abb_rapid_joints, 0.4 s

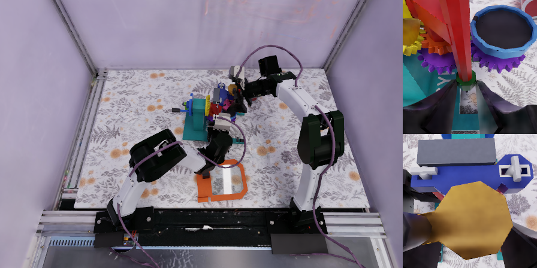R joints 13 111 93 -40 -56 -54, 417 -77 182, 11 88 -47, 99 -10 4, 64. L joints -63 125 59 46 -52 -11, 377 -37 71, 98 -8 -17, -9 -100 -5, 22. Camera -194 15 965, 51 2 -86, 1 -100 -1
T_ROB_R: MoveAbsJ [12.6,111.4,92.7,-40.0,-55.7,-53.9], vmax, fine, tool0;
T_ROB_R: g_MoveTo 63.7;
T_ROB_L: MoveAbsJ [-62.8,124.6,59.2,46.1,-52.1,-11.0], vmax, fine, tool0;
T_ROB_L: g_MoveTo 22.5;

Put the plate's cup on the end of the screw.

T_ROB_R: MoveAbsJ [12.7,111.5,95.3,-43.0,-55.7,-53.8], vmax, fine, tool0;
T_ROB_R: g_MoveTo 22.7;
T_ROB_L: g_MoveTo 0.0;
